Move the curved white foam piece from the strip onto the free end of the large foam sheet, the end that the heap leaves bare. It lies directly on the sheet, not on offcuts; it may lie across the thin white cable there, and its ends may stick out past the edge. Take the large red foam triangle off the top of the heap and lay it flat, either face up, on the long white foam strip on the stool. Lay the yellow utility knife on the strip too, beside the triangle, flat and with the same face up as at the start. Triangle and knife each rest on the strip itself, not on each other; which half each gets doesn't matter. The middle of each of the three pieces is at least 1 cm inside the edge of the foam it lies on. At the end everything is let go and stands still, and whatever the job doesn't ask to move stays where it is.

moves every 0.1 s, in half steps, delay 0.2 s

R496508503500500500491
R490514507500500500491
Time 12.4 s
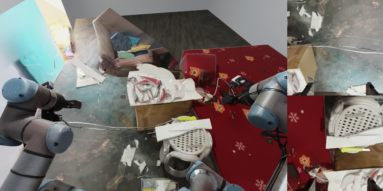C547 R608647365497589546400497498088 L407644362498588547400498499088

R477534516499506502491
R465552523496510503490
R452574533493526506500
R442592539489540510500
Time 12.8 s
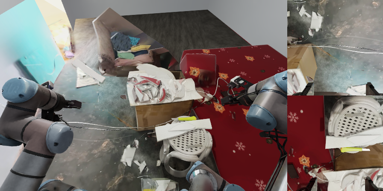C547 R606649366497589546400497499079 L407644362498588547400498499088

R436602543483556512500
R433610544480568515500
R431612543479576517500
R431616543476582518500
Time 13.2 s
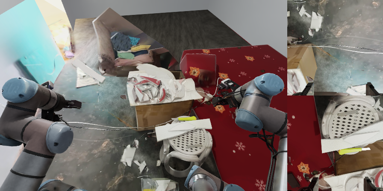C547 R600660371501591541402493517078 L407644362498588547400498499088

R431616543476584518500
R431618543476586518500
R434620542476586518500
R435622540476586518500
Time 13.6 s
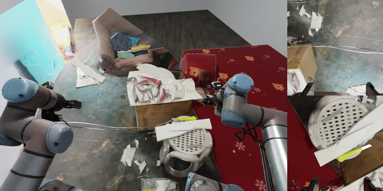C547 R592674376506595530414489550078 L407644362498588547400498499088

R438624537476586518500
R441624537476586518500
R445624534476584518500
R447626533476584518500
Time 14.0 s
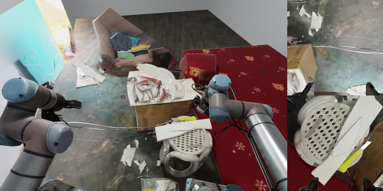C547 R584689381507598518438490578078 L407644362498588547400498499088

R453630529477580516500
R457632526477576516500
R464628521482560514500
R473620516487548509500
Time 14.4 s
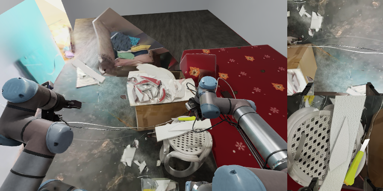C547 R578704384504600506469495595078 L407644362498588547400498499088

R480598510490530507500
R487580505494518504500
R492554503496510503500
R496534500
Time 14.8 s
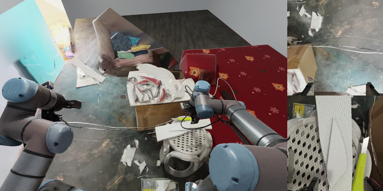C547 R575717386501600501487500599078 L407644362498588547400498499088

R498518499
R498510499
R498506499
hold
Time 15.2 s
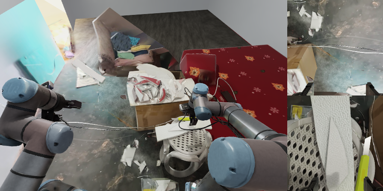C547 R575721387500600500489500599078 L407644362498588547400498499088

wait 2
R501510498
R503520499
R506546496
R510568493
R511582494
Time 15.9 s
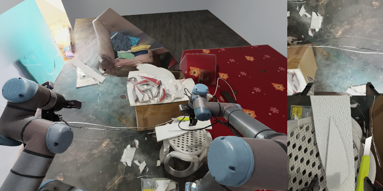C547 R575723386500600500489500599078 L407644362498588547400498499088

R510588493
R509580495
R505570498
R504554497
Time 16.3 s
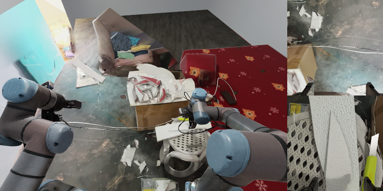C547 R576733386500600500489500599078 L407644362498588547400498499088

R503542499
R503528499
R502516501
R502508501
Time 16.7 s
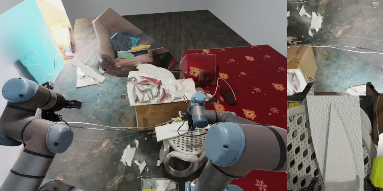C547 R576739385500600500489500599078 L407644362498588547400498499088

R502504501
hold
hold
hold
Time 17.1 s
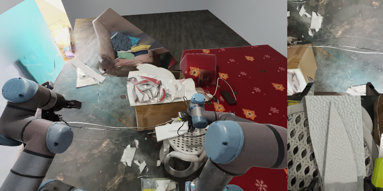C547 R576740385500600500489500599078 L407644362498588547400498499088

R500500500500500500460
R500500500500500500460
R500500500500500500460
hold
R500500500500500500460
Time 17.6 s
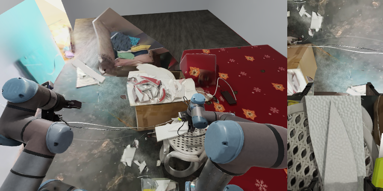C547 R576740385500600500489500599066 L407644362498588547400498499088

R500500500500500500460
R500490500500500500460
R500480500500500500460
R500456504
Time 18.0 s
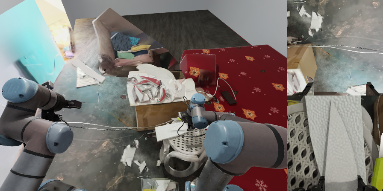C547 R576740385500600500489500599055 L407644362498588547400498499088

R502432510
R511408534503496499490
R516390556503492499490
R530400600503476499490
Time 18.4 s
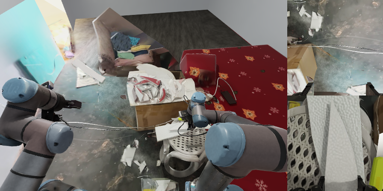C547 R576735386500600499489501599055 L407644362498588547400498499088

R541414638504462502490
R552440672504446502490
R558466693505434503490
R562482703505424503490
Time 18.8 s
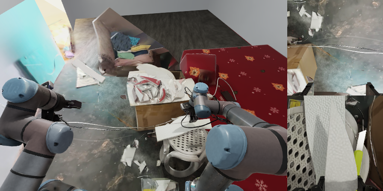C547 R580724398500600501478499598055 L407644362498588547400498499088

R564492709505420503490
R563496710505418503490
R564498713507416503490
R564500713507416503490
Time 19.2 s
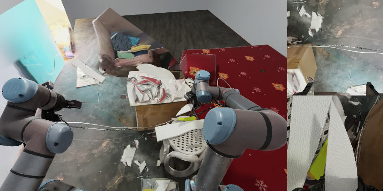C547 R587722423498600502449497586055 L407644362498588547400498499088

R564500713508416502490
R562502712508414502490
R562502712508414502490
R560510711505418503490
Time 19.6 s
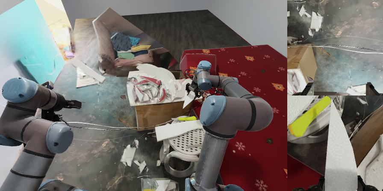C547 R594722448496600504423494563055 L407644362498588547400498499088

R559518709505422503490
R553534695505436503490
R546548680504448502490
R537556652504466502490
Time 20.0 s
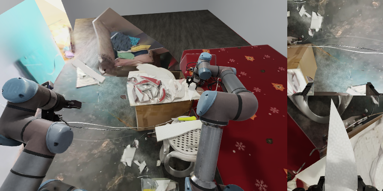C547 R602723474493600505406492534055 L407644362498588547400498499088

R529560628502478501490
R520552595502488501490
R512542569500494500490
R507528543
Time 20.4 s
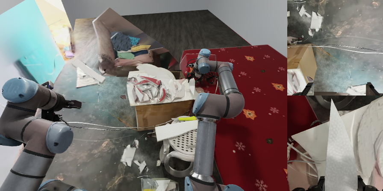C547 R606730492492600505402491520055 L407644362498588547400498499088

R504516524
R501508512
R499504506
hold
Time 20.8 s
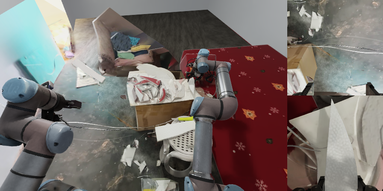C547 R607733497492600505402491519055 L407644362498588547400498499088

hold
hold
hold
hold
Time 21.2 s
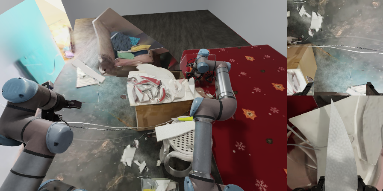C547 R607733498492600505402491519055 L407644362498588547400498499088

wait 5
R502510496
R500518496
R502534492
R502540492503498499490
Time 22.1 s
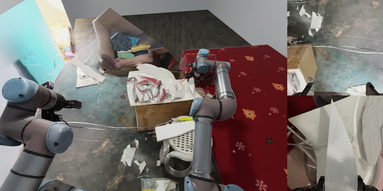C547 R607735497492600504402491519055 L407644362498588547400498499088

R502544492
R502544492
R503534495
R502526496
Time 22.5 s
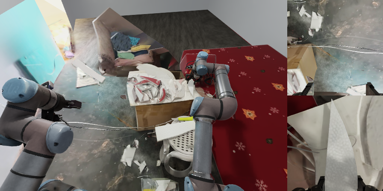C547 R607740497492600505402491518055 L407644362498588547400498499088

R503516499
R503508499
hold
hold
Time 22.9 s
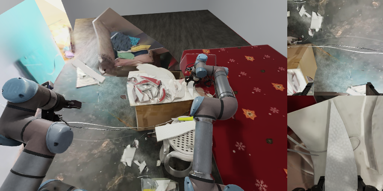C547 R607743496492600505402491518055 L407644362498588547400498499088

R502496501
R502496501
R502496501
R502496501
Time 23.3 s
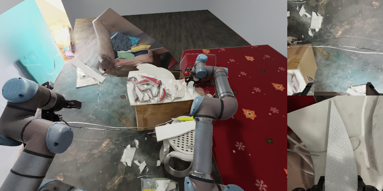C547 R607744496492600505402491518055 L407644362498588547400498499088

R502496501
R502496501
R502496501
hold
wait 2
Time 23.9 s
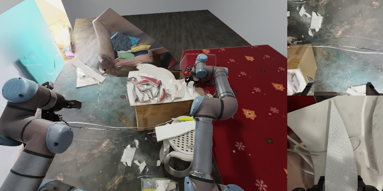C547 R607744496492600505402491518055 L407644362498588547400498499088

hold
R500500500500498500527
R500500500500498500527
R500500500499498502527
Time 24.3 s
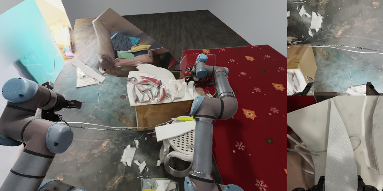C547 R607743496492600505402491518055 L407644362498588547400498499088

R500500500499500502527
R499492497499500502526
R497486496498500499508
R493464492
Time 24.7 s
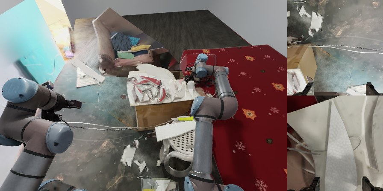C547 R607742496492600505402491518083 L407644362498588547400498499088

R492440489
R479406484499506502500
R465382479498512504500
R446372475494532508500
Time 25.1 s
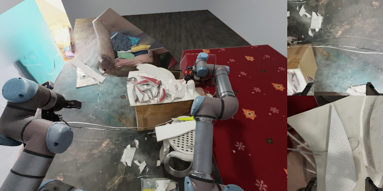C547 R607737495492600505402491518082 L407644362498588547400498499088

R429370473490550513500
R412386472488566516500
R402400474484576519500
R391422473484580521500
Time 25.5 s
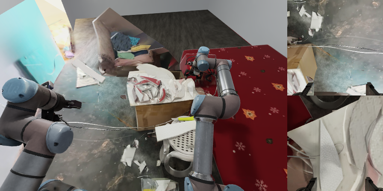C547 R601722492489599504406488532082 L407644362498588547400498499088

R383436476484582521500
R376454477484584521500
R373466478484584521500
R369478479482584520500
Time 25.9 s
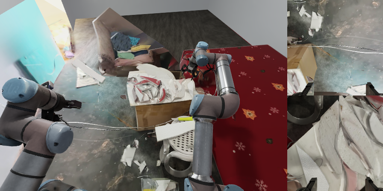C547 R588712490482598503423484562082 L407644362498588547400498499088

R368482480484584521500
R366484479484586521500
R366486479483586523500
R366488479483586523500
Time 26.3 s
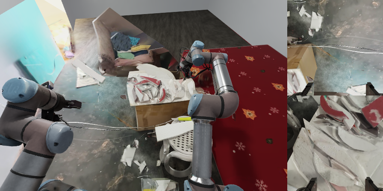C547 R573709487474597504452484586082 L407644362498588547400498499088

R366488479483584523500
R366488479484580521500
R366488479484574519500
R372490480486560516500
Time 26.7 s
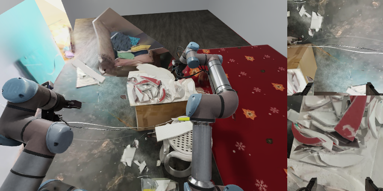C547 R558707485468594508486487598082 L407644362498588547400498499088

R379490481490546513500
R401494485492530507500
R420496487496518505500
R447498491496510503500
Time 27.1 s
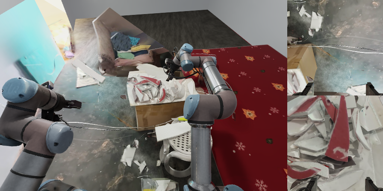C547 R543706483464593511511492599082 L407644362498588547400498499088

R465500495
R479502497
R488502497
R492502498
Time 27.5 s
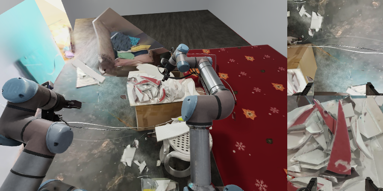C547 R537705482464592512516494599082 L407644362498588547400498499088

R494504499
R494504499
R494504499
R493510501
R491518500
R487538505
R483560508
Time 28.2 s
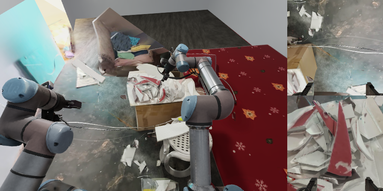C547 R537705482464592512516493599082 L407644362498588547400498499088

R478582510
R473596511
R473594511
R472588509
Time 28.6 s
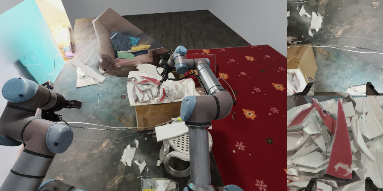C547 R535711484464592512516493599082 L407644362498588547400498499088

R475576506
R479564503
R483552503
R486544502
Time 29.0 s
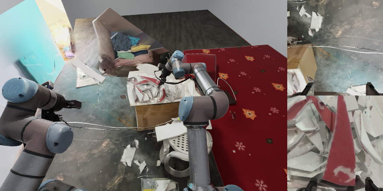C547 R532720485464592512516493599082 L407644362498588547400498499088

R491532500
R494524499
R496518498
R496514498
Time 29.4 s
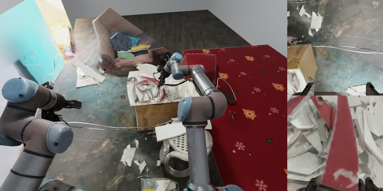C547 R530724486463592512516493599082 L407644362498588547400498499088

R497512496
R497510496
R499508497
R499506497
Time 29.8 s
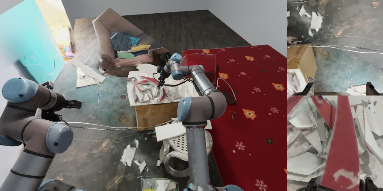C547 R530725485464592512516493599082 L407644362498588547400498499088

R498506499
R498504499
R498504499
hold
hold
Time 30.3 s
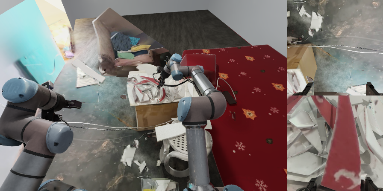C547 R530725485464592512516494599082 L407644362498588547400498499088

hold
R500500500500502500460
R500500500500502500460
R500500500500502500460
hold
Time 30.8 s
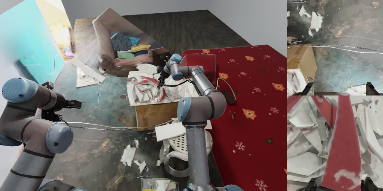C547 R530726485464592512516494599082 L407644362498588547400498499088

R498498499500500500460
R498498499500500500460
R498488499500500500460
R498480499500500500460
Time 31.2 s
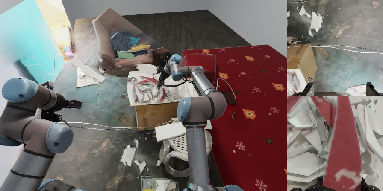C547 R530726485464592512517494598061 L407644362498588547400498499088

R500456500
R500432500
R504398491
R508372477503498499490
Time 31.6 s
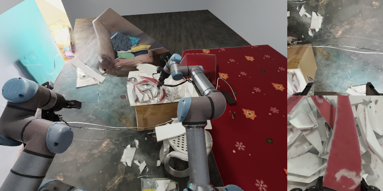C547 R530724485464592511517495598061 L407644362498588547400498499088

R522378433502494496490
R535390391502492492490
R549428348500486487490
R558460319498482481490
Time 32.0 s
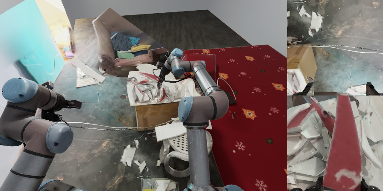C547 R531710481464593511515494599061 L407644362498588547400498499088

R561484303497478479490
R564498296496476476490
R564506292497474474490
R565510290497474474490
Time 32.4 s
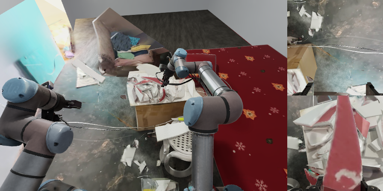C547 R537706459471595508507494600061 L407644362498588547400498499088

R566514288497474474490
R566516288497474474490
R563526289497474474490
R558534291497474474490
